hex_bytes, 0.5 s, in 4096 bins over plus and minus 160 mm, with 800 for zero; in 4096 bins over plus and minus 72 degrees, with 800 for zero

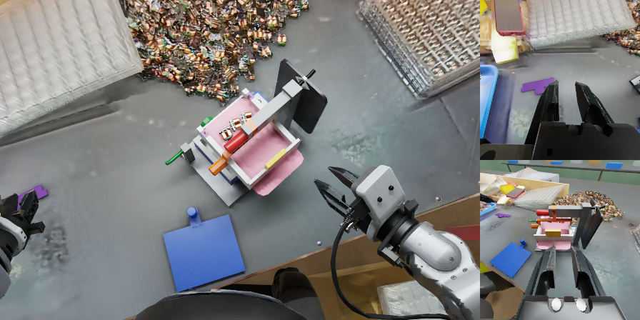R 125 539 133, -62 40 67, 73 0 68, 22. L -336 596 117, -15 67 73, 97 -4 24, 25. Camera 718, 0 96 28, 100 0 0

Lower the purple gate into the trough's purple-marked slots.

800800800800800800B9769E5E59968E070F73AB15
